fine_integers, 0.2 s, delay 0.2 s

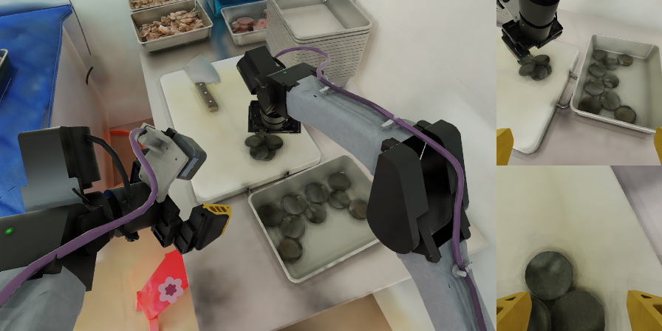R 522 39 72, 54 -6 -84, -4 -100 4, 61. L 254 158 218, 57 -67 -48, -75 -66 2, 93. Camera 27 81 593, 58 3 -81, 3 -100 -1
52210,3857,7214,29669,-418,8662,6131,25367,15810,21791,21771,-9635,12734,9300

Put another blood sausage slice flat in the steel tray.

53025,5920,8732,30089,-29,9639,6235,25367,15810,21790,21762,-9631,12722,9300
